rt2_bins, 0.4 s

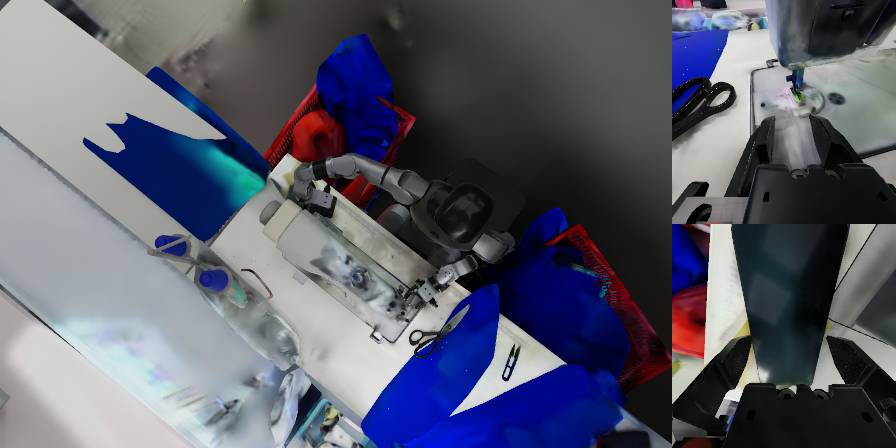R 166 -392 18, -3 5 -100, 92 39 0, 82. L 236 89 20, 87 -20 -44, -23 -97 -2, 37. Camera 373 -112 1451, -14 -11 -98, -62 79 0

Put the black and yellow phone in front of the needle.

0 128 128 128 128 128 128 0 128 126 127 127 127 129 141
